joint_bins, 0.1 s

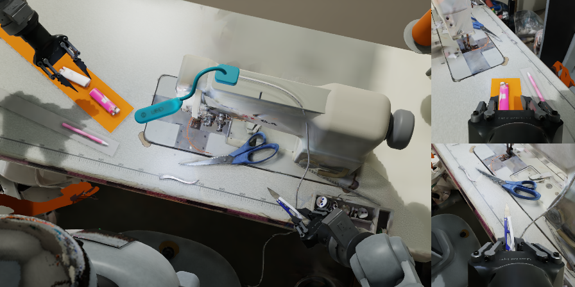R joints -156 19 80 124 34 -19 -30, 246 -303 85, 30 44 -84, 81 -58 -1, 17. L joints 155 44 -71 -62 -57 -39 70, 430 241 91, -33 -62 -72, -88 47 0, 42. Camera 69 -165 1267, 24 6 -97, 23 -97 0

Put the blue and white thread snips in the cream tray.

139 121 125 109 115 151 101 0 128 128 128 128 128 128 128 105
